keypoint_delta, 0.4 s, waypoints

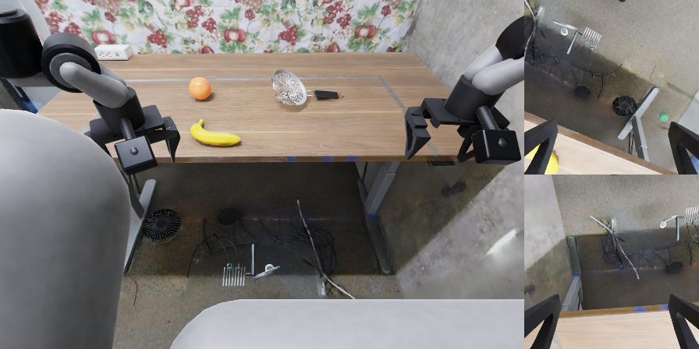R 307 307 346, -1 100 1, -100 -1 8, 89. L -211 320 336, 0 100 0, -88 0 -47, 89. Base. Camera 485, 0 72 69, 100 1 0

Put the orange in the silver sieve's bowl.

R500500500 L500500500 B520502501
